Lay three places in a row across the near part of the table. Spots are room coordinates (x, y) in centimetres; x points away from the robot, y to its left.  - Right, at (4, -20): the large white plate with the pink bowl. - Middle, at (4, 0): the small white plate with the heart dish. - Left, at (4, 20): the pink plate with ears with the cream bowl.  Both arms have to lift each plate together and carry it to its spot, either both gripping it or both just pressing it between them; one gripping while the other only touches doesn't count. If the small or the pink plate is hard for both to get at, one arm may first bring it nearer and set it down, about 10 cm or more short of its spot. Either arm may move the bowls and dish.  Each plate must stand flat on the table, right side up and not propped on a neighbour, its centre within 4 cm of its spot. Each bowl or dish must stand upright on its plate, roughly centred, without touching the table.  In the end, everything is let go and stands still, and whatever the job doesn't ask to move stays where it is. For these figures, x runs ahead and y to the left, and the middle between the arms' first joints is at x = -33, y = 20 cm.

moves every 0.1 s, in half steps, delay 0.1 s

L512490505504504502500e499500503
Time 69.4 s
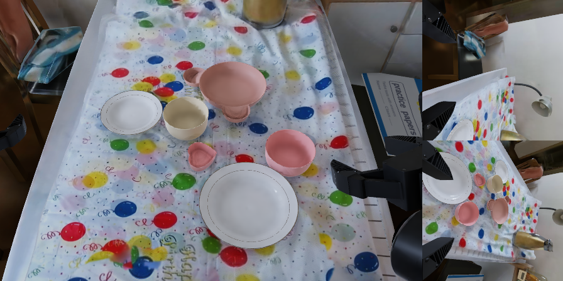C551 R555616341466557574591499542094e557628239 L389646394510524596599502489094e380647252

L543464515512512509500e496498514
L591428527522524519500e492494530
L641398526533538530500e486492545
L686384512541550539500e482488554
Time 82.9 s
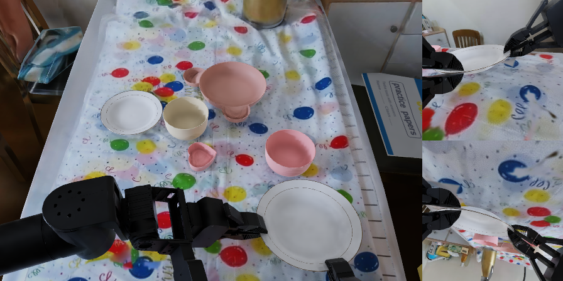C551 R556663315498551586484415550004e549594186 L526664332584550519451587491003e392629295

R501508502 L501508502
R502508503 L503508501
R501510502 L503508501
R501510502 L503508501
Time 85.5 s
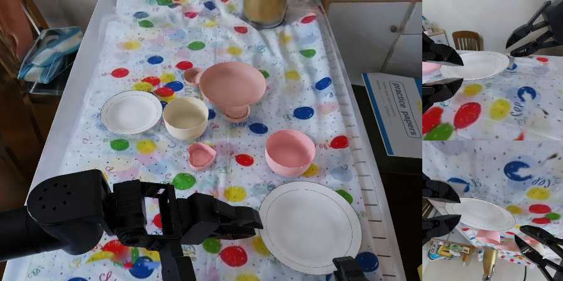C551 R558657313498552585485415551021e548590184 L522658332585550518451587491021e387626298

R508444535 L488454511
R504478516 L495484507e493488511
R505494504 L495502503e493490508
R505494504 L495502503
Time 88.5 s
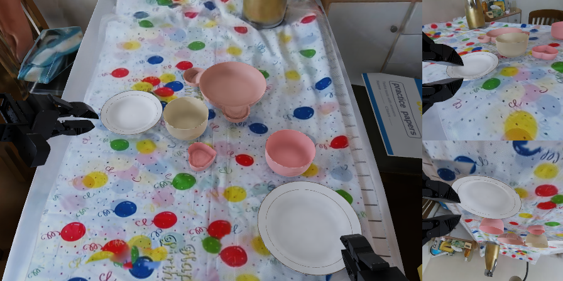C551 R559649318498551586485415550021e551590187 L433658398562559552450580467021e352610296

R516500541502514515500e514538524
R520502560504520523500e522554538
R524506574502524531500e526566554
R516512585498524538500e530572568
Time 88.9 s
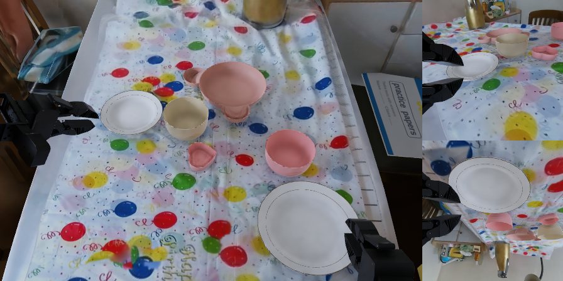C551 R563649327502551586503414551021e554597192 L434658398562559552451580467022e352610296

R507516593494522542500e534572584
R491518594487520546500e535566598
R477518593481516548500e536556608
R459512590477510550500e536542615
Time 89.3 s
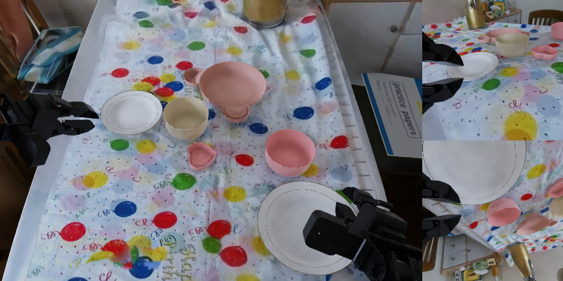C551 R564654345498558581538425554021e560610209 L433658398562559552451580467022e352610296

R450504579474506547500e534528616
R442496565470502545500e530512614
R438484549468498541500e528498606
R441474534470496536500e525486596
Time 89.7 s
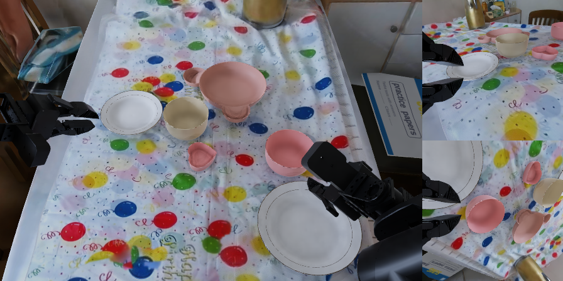C551 R553656358479571567562457566021e567615232 L433658398562559552451580467022e352610296

R448466522471496530500e521478582
R458466510474496526500e517476571
R468466504480496521500e514476554
R477472499483498514500e510480538
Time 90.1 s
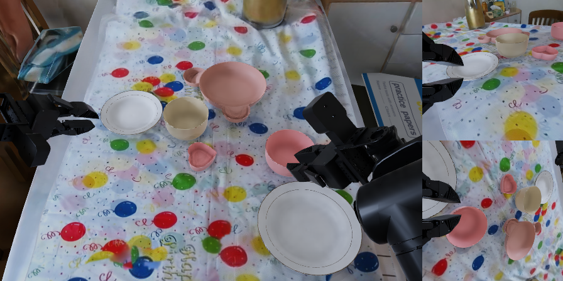C551 R541650361459577549566489574021e571611248 L433658398562559552451580467022e352610296

R487482498491498508500e506488522
R496492500e502496508
hold
hold
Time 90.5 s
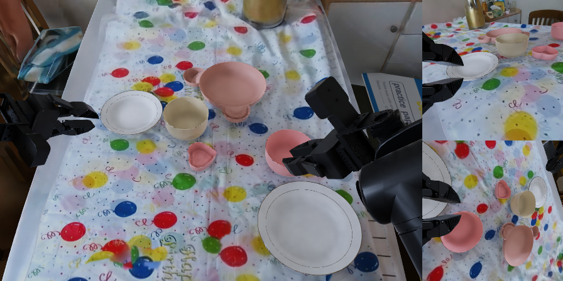C551 R540648361456578545566494575021e572609252 L433658398562559552451580467022e352610296

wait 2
R497510506500500500505
R496520514500500500505
R498524517
R498522517
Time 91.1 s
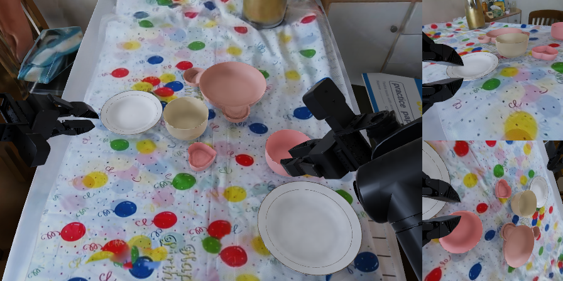C551 R540651363456578545566494575025e572610253 L433658398562559552451580467022e352610296

R498516513
R494514510
R493514511
R492516509
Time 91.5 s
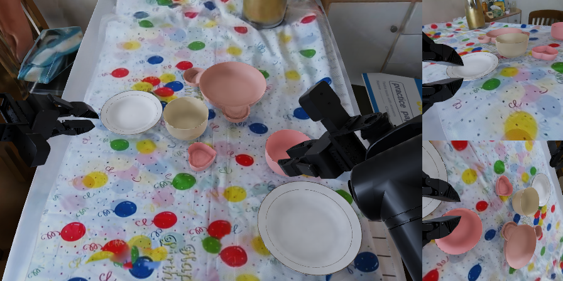C551 R539654365456578545566494575025e571611255 L433658398562559552451580467022e352610296

R492514509
R493512508
R493510508
R494510506
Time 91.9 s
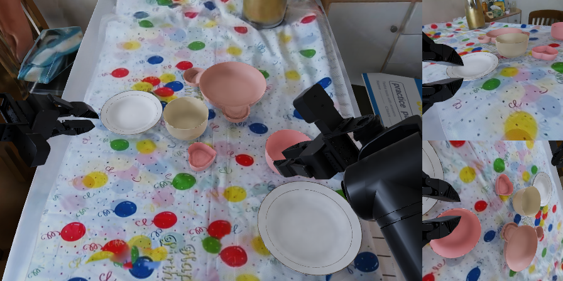C551 R538656366456578545566495575025e570612256 L433658398562559552451580467022e352610296

R494510506
R494508506
R495506507
R497506506
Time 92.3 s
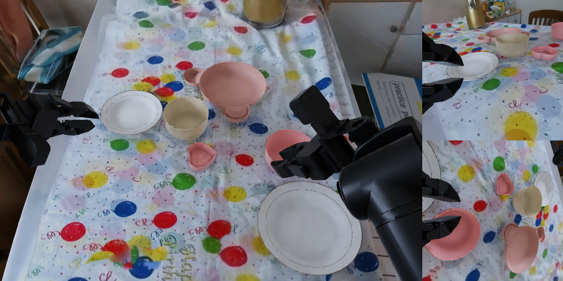C551 R536658367456578545566495575025e569613257 L433658398562559552451580467022e352610296

R496506505
R496506505
R496506505
R496506505
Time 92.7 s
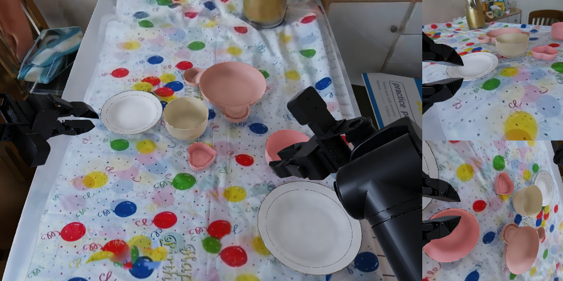C551 R536659368456578545566495575025e568614258 L433658398562559552451580467022e352610296

R496506505
R497506506
R497506506
R496506505
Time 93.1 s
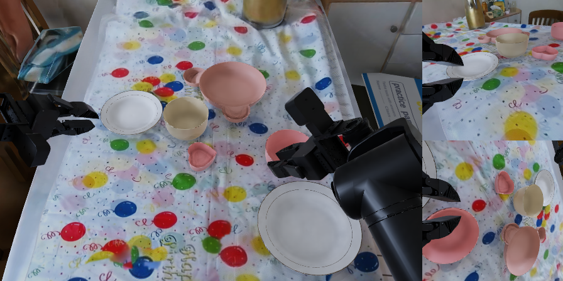C551 R535660369456578545566495575025e568614258 L433658398562559552451580467022e352610296

R496506505
R498504504
hold
hold
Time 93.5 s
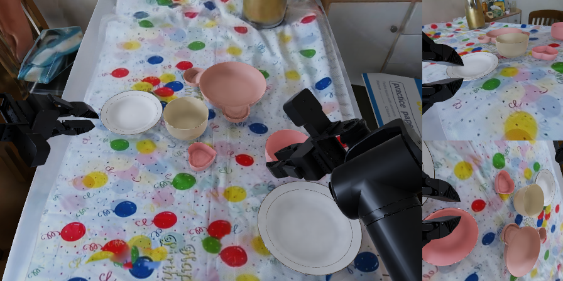C551 R535661369456578545566494575025e568615259 L433658398562559552451580467022e352610296

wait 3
R500498500500500500474
R500498500500500500474
R500498500500500500483
hold
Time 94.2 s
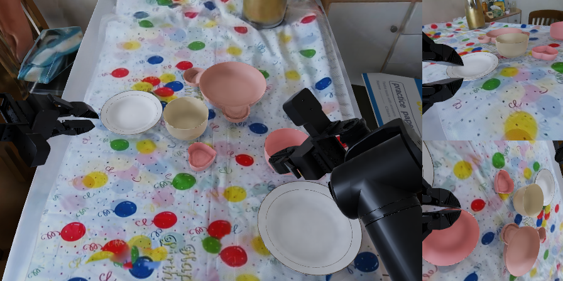C551 R535661370456578545566494575003e567615259 L433658398562559552451580467022e352610296

R500496500
hold
R498482501
R499468503
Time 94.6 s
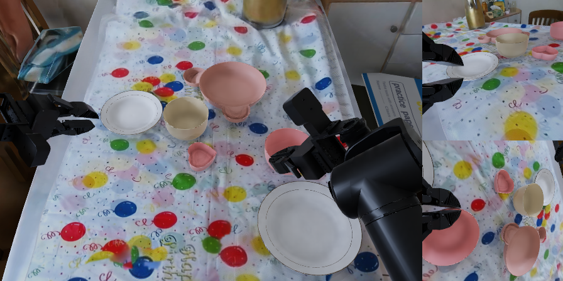C551 R535661369456578545566495575003e568614259 L433658398562559552451580467022e352610296

R499446507
R500432509
R499452507
R500480504
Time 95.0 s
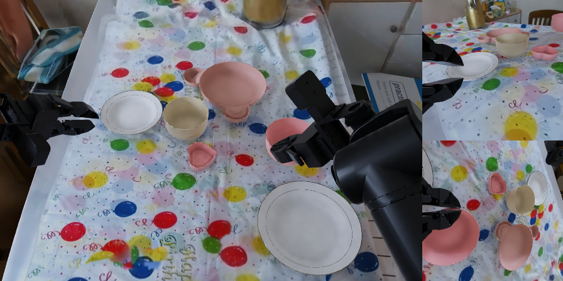C551 R535650371456578545566494575003e569611261 L433658398562559552451580467022e352610296

hold
hold
R500498488500502500497
R502496476
R504496470500502500497
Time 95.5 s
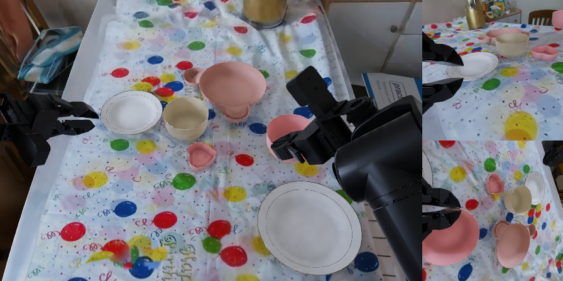C551 R534650368456577545567494574003e570611260 L433658398562559552451580467022e352610296

R504496470500504500497
R502498478
R502498478
R501498474500504500497
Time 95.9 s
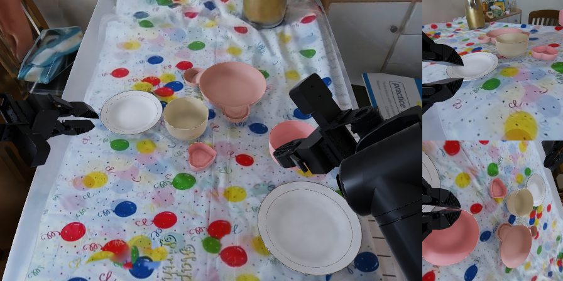C551 R535649364457578546568494573003e570611255 L433658398562559552451580467022e352610296

R501498469
R501498469500504500497
R504500470
R501500469500504500497
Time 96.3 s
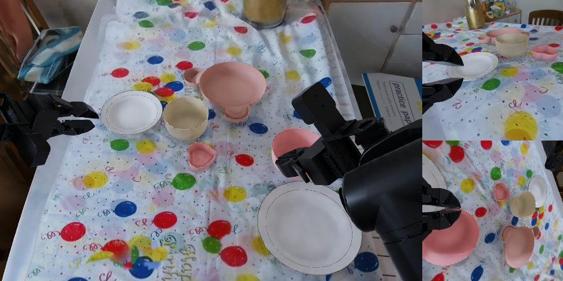C551 R536648358458578547570494571003e570613249 L433658398562559552451580467022e352610296

R501500469500506500497
R501500469
R504500470500504500497
R504500470500506500497
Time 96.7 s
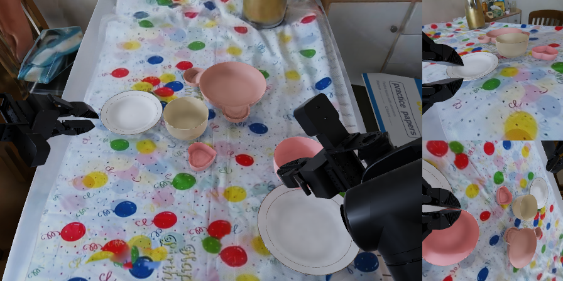C551 R536648352460578548572494569003e569614244 L433658398562559552451580467022e352610296

R502500471
R502502471500504500497
R503502469500506500497
R503500469
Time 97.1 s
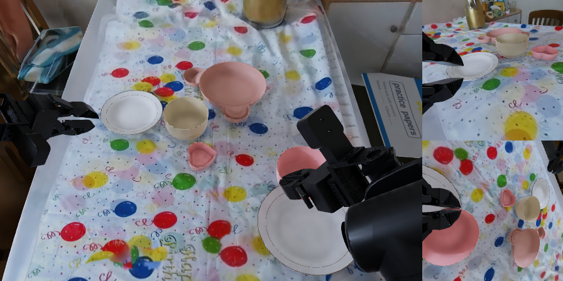C551 R536649346461578549574495567003e568615239 L433658398562559552451580467022e352610296

R503500480
R503504480500504500497
R502504476
R502506471500504500498
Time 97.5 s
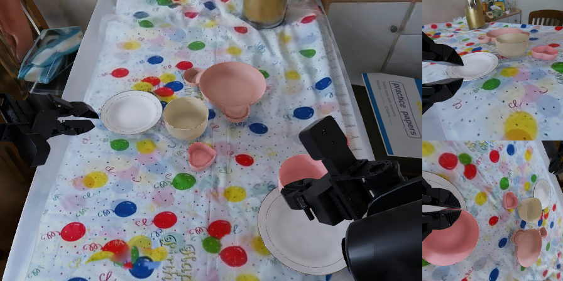C551 R536649342462578550576495565003e566616233 L433658398562559552451580467022e352610296

R504506470499504498497
R503506469499506498497
R504504470
R502504476
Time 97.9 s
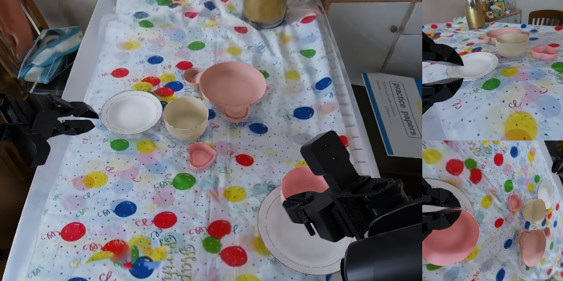C551 R537650335464578551578495563003e564618227 L433658398562559552451580467022e352610296

R503510480500504500497
R502514483
R502514483
R503512485
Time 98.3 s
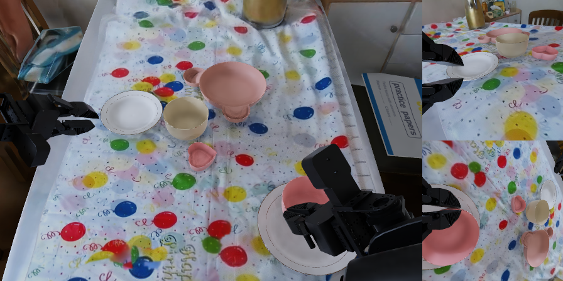C551 R537652332465578552579495561003e562618222 L433658398562559552451580467022e352610296

R502512487500502500497
R502506492
R502508496
R502510499
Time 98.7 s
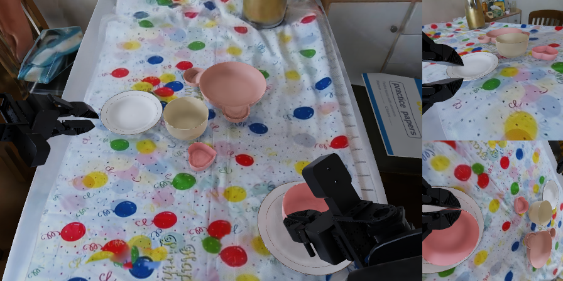C551 R537654330465578552579495561003e560618219 L433658398562559552451580467022e352610296

R501514497
R501514497
R502514496
R502512496
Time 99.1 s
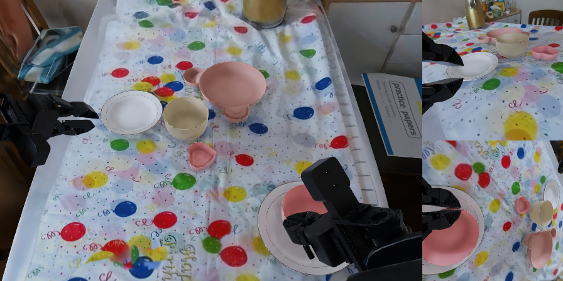C551 R537655330465578552579495561003e560618218 L433658398562559552451580467022e352610296

R501512497
R501510497
R501510497
R502512496
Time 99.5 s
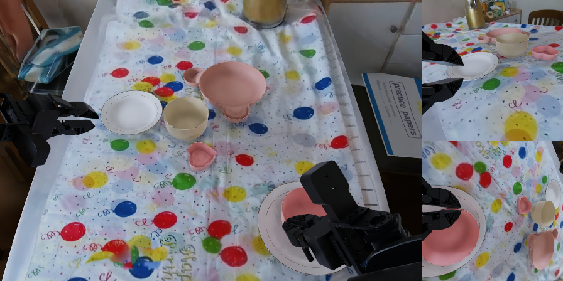C551 R537657330465578552579495561003e559619218 L433658398562559552451580467022e352610296

R501512497
R501512497
R501510497
R502510496
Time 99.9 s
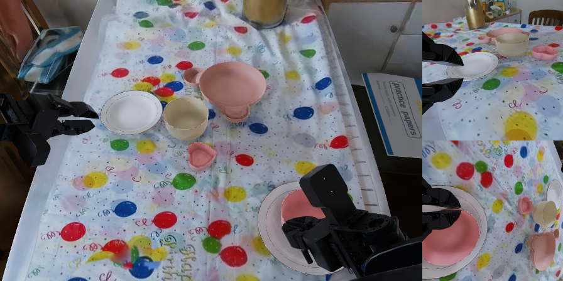C551 R537659329465578552579495561003e559619217 L433658398562559552451580467022e352610296

R502510496
R501510497
R501508497
R502504499
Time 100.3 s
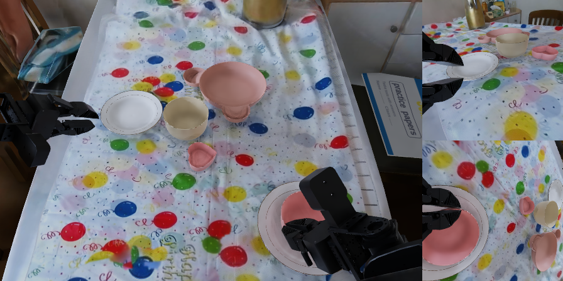C551 R537660329465578552579495561003e558619216 L433658398562559552451580467022e352610296

hold
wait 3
R502502499500502500523
R502500499500502500523
R497474499500500500519
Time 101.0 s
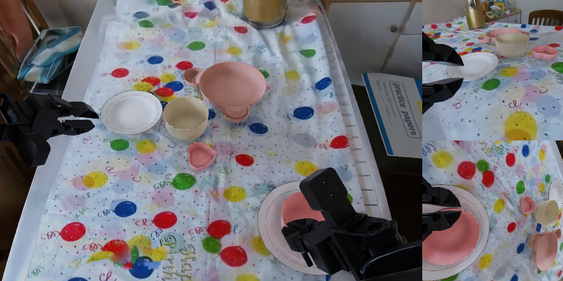C551 R537660329465578552580495560018e559619217 L433658398562559552451580467022e352610296

R495448498500500500508
R494432510
R493434516
R493458513
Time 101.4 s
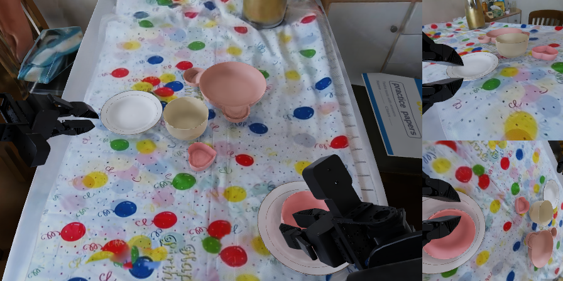C551 R536650329466578552580496560025e561618220 L433658398562559552451580467022e352610296

R495482507
R498496501
R497496499
R497498499
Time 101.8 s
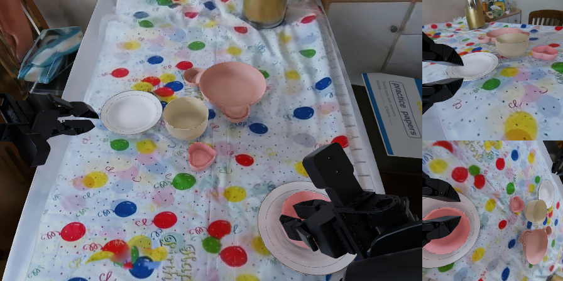C551 R536648330466578552580495560025e562618223 L433658398562559552451580467022e352610296

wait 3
R497498506502498499500e499502503
R497496523506498499500e496508509
R496496546513496499500e493518520
R496496569520492498500e489526529
R489496587523490496500e485532543
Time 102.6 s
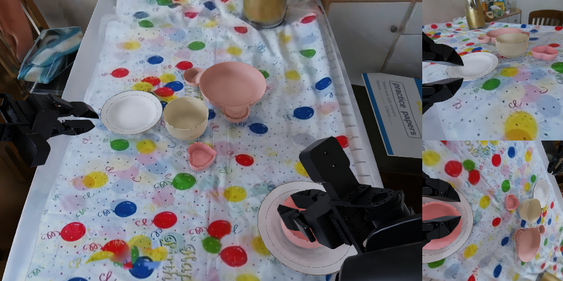C551 R536647337465575557578489562025e561621225 L433658398562559552451580467022e352610296

R477494598526488492500e483534556
R464494608530482488500e479536565
R448494615531476485500e477534573
R432496615531474482500e475530581
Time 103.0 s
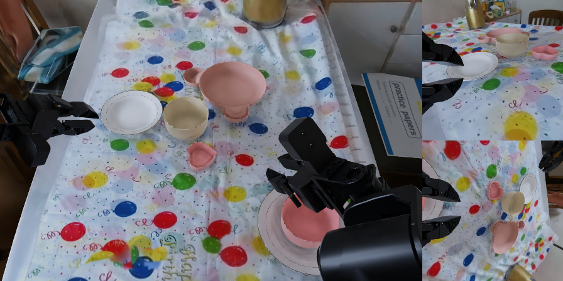C551 R530646360463563568567467567025e556628238 L433658398562559552451580467022e352610296

R412492612531468478500e473526586
R392496602531462473500e471520590
R376496593531458469500e470512593
R367502578529456465500e469504591
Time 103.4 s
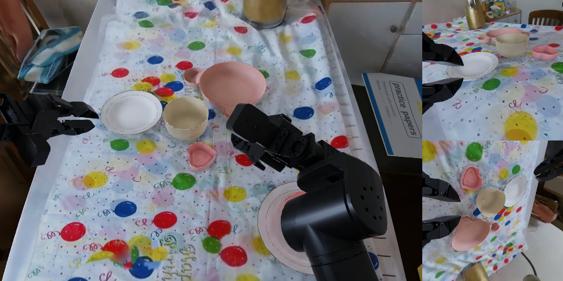C551 R513644379458555572544443570025e552632253 L433658398562559552451580467022e352610296

R361502563528454464500e470498588
R364510547525454463500e471490583
R374516532522456462500e474486577
R389522519520458463500e478482567
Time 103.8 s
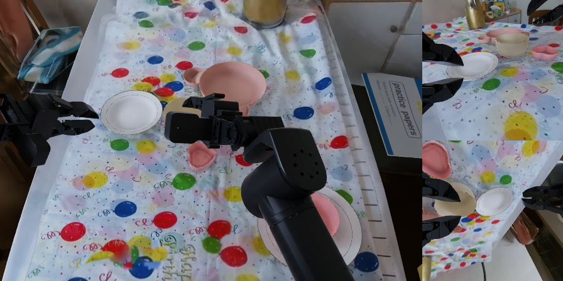C551 R483646392449555567498422563025e545631272 L433658398562559552451580467022e352610296

R406524509516464468500e480482557
R430524505512470473500e483484547
R448518502509478479500e487486535
R474510503507488487500e494490522
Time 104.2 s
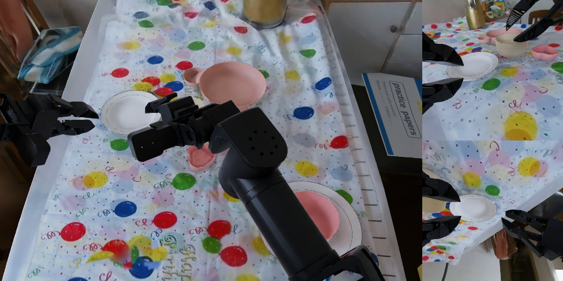C551 R468651393447559561471420552025e542628281 L433658398562559552451580467022e352610296

R487502501503494494500e496496509
R498500501
hold
hold
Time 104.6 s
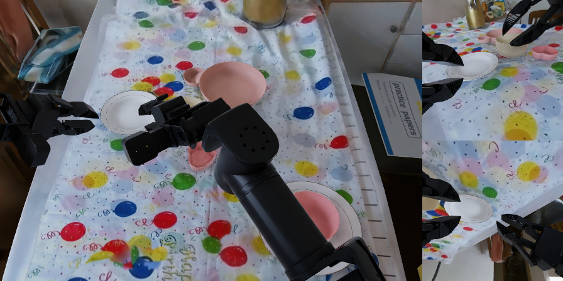C551 R466652392447560560466420549025e541627283 L433658398562559552451580467022e352610296

hold
R502510503500500500492 L498504501500500500496
R503522505500500500492 L495508503500500500495
R503530505500500500493 L494510506
R499524503 L495510503
R499526503 L498510504
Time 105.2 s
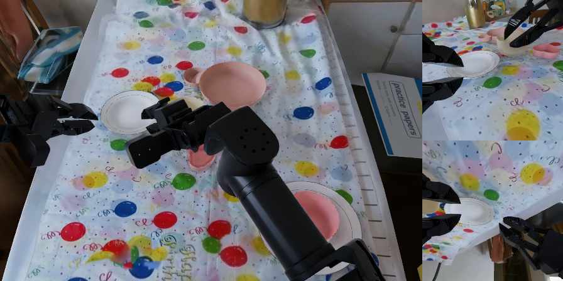C551 R467656394447560560466420549018e541627283 L433660399562559552451581467018e352610296

R497528502 L498512505
R498530504 L499514507
R498526504 L498510505
R496522505 L501512506
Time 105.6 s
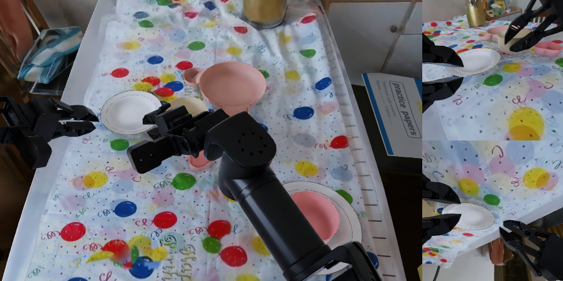C551 R466660394447560560466420549017e540628283 L433662399562559552451581467017e353611297

R492518507 L505512509
R491514508 L507514508
R492514507 L504512507
R492512507 L503510505
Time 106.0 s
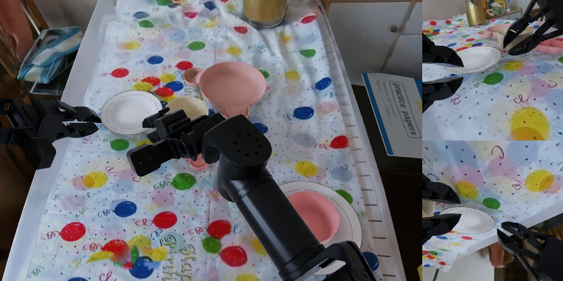C551 R465664396447560560466420549017e538628284 L434665401562559552451581467017e356611298

R494510506 L506508506
R496508505 L505506504
R494506506 L505506504
R492504507 L504506507
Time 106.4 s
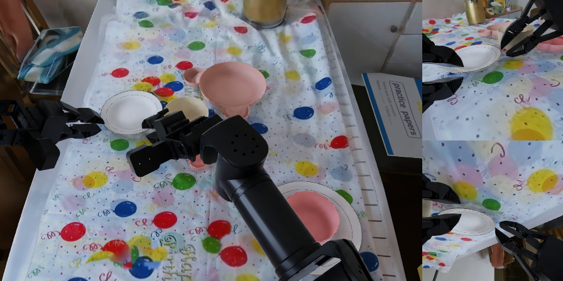C551 R465666397447560560466420549017e537628285 L435666402562559552451581467017e357611299

R492502507 L506504506
R494504506 L505502504
R493504504 L505502504
R493504504 L506504506
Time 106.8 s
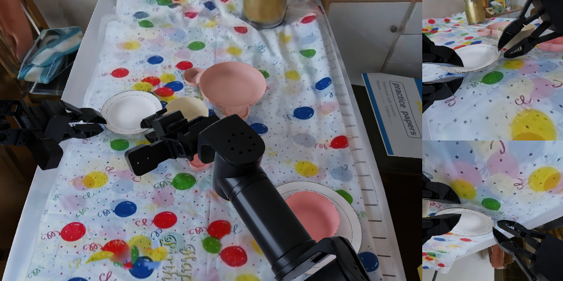C551 R464667398447560560466420549017e536628286 L436667402562559552451580467017e359611300

R494502506 L506504506
R494502506 L503504505
R494502506 L503504505
R493504504 L503504505
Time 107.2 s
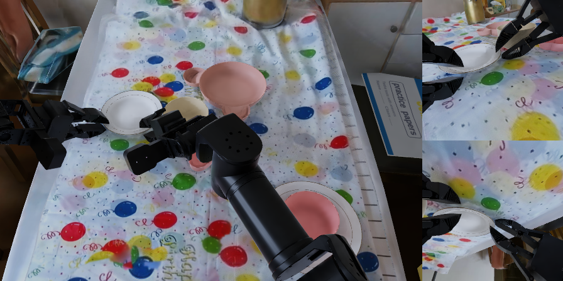C551 R463668399447560560466420549017e535628287 L437668403562559552451581467017e360612301

R493504504 L506502506
R492504507 L506502506
R494502506 L505502504
R497500502
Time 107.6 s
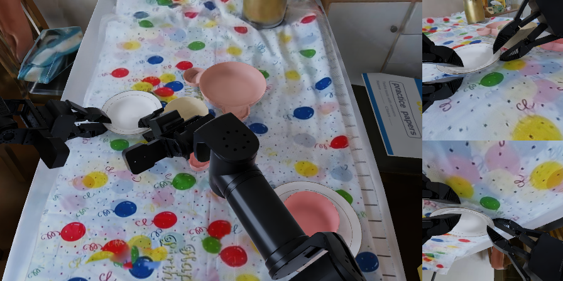C551 R462669400447560560466420549017e534628288 L438669404562559552451581467017e362611302

hold
hold
hold
R497498499500500500482 L500498500500500500483
R497496499500500500482 L500496500500500500483
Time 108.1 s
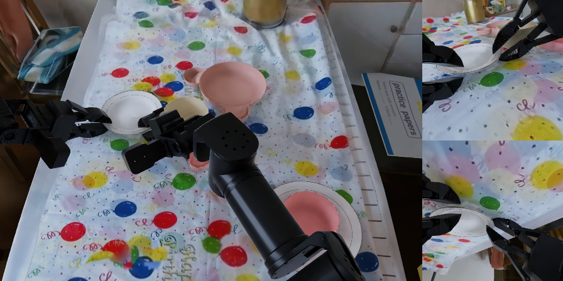C551 R462669400447560560466420549014e534628288 L438669405562559552451580467014e362611302

R498496501500500500489 L500496500500500500489
R498496501 L499498498500500500495
R498496501 L499496498500500500495
R498496501 L500496500500500500495
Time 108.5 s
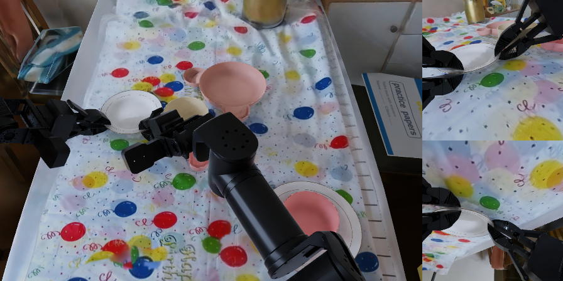C551 R462669400447560560466420550005e534628288 L438668405562559552451581467006e361611302

R501472497 L501472497
R502446495 L502448495
R502414495 L506414494
R503396494 L505396493
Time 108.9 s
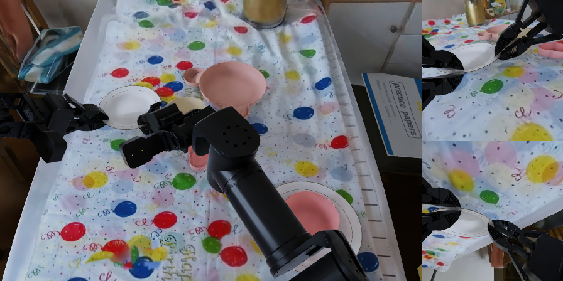C551 R462660399447561559465421551005e535627288 L438660403561560551451580466006e359610301

R501428497 L503428498
R499470503 L503470501
hold
hold
